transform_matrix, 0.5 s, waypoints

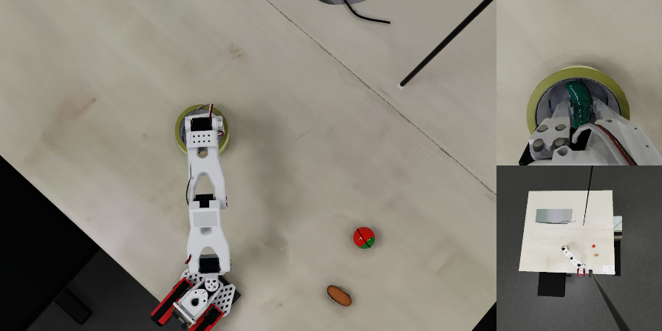R 191 215 19, 10 12 -99, 78 -63 1, 21. Camera 36 -53 1476, 11 11 -99, 69 -72 0
matrix: 0.619 0.779 0.099 0.191 0.770 -0.627 0.115 0.215 0.152 0.005 -0.988 0.019; gripper: 0.021

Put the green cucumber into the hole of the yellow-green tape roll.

matrix: 0.620 0.779 0.092 0.190 0.771 -0.627 0.107 0.214 0.141 0.004 -0.990 0.017; gripper: 0.036
